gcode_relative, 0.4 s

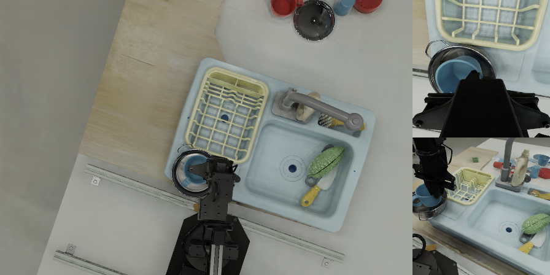R 152 56 142, 3 11 -99, 10 -99 -11, 6. Camera 162 82 1206, 5 1 -100, 31 -95 1

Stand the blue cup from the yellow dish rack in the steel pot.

G91 G1 X0.1 Y-0.5 Z-4.0 A0.0 B0.0 C0.0 S0.0
